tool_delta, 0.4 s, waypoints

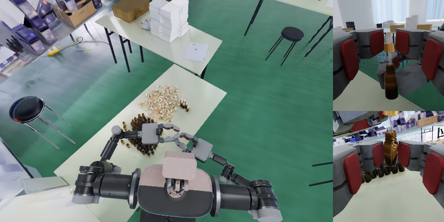R 85 1176 487, -85 4 52, 51 22 83, 23. L 108 1103 486, 100 -4 4, 5 9 -100, 17. Camera 1300, 1 86 51, 100 -1 0

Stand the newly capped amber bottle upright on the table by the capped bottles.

R500500500500500500499 L480502492500500500499
